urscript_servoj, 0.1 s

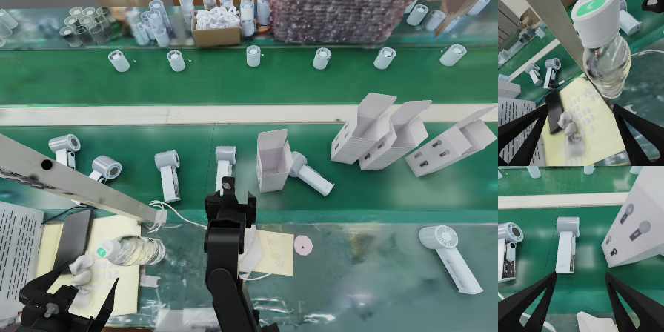R joints -22 -8 20 -78 5 -24 54, 555 -59 85, 75 -3 -66, -4 -100 -1, 75. L joints -6 -21 -5 126 2 -13 -66, 367 229 151, 78 -1 -62, -33 -85 -41, 99. Camera 403 -108 643, 39 1 -92, 0 -100 -2
servoj([-0.3890, -0.1471, 0.3528, -1.3690, 0.0837, -0.4157, 0.9491]) # right
rq_move(64) # right
servoj([-0.1010, -0.3701, -0.0899, 2.1953, 0.0352, -0.2283, -1.1453]) # left
rq_move(2) # left

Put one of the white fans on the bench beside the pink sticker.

servoj([-0.4407, -0.1688, 0.4002, -1.2819, 0.0566, -0.4731, 0.9489]) # right
rq_move(63) # right
